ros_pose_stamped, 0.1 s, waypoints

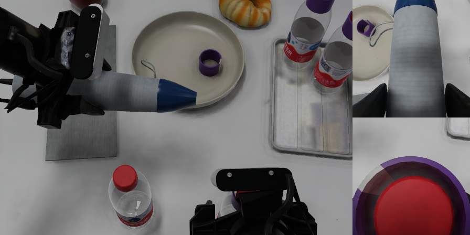R 198 -99 112, 57 10 -82, 18 -98 1, 84. L 307 117 190, 21 -44 -87, -98 -5 -21, 54. Camera 30 -34 688, 45 7 -89, 16 -99 0
right_pose: {position: {x: 0.1976, y: -0.0993, z: 0.1122}, orientation: {x: -0.950, y: -0.085, z: -0.301, w: 0.024}}
right_gripper: {position: 0.0840}
left_pose: {position: {x: 0.3066, y: 0.1165, z: 0.1903}, orientation: {x: 0.684, y: -0.685, z: 0.238, w: 0.085}}
left_gripper: {position: 0.0544}

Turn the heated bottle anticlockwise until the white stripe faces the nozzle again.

right_pose: {position: {x: 0.1982, y: -0.0987, z: 0.1134}, orientation: {x: -0.949, y: -0.081, z: -0.303, w: 0.023}}
right_gripper: {position: 0.0850}
left_pose: {position: {x: 0.2918, y: 0.0974, z: 0.2131}, orientation: {x: 0.521, y: -0.804, z: 0.268, w: 0.101}}
left_gripper: {position: 0.0297}
